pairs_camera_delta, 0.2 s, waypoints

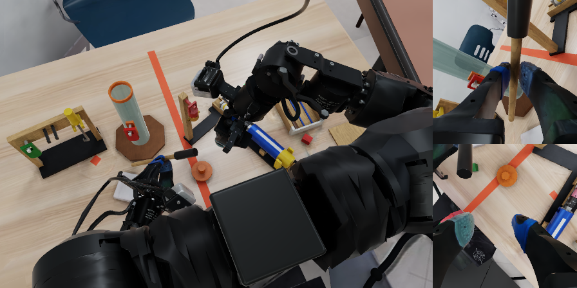R 16 -17 672, -37 44 82, 37 -74 56, 38. L -105 31 735, 21 -82 53, 57 54 62, 9. Camera 798, 0 -42 -91

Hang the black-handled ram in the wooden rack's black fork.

R: position x=+7 y=-15 z=+7 rotation rx=+1.2 ry=+1.6 rz=+2.4 grip=-1 | L: position x=-10 y=+0 z=-2 rotation rx=+0.9 ry=+1.3 rz=-2.7 grip=-9
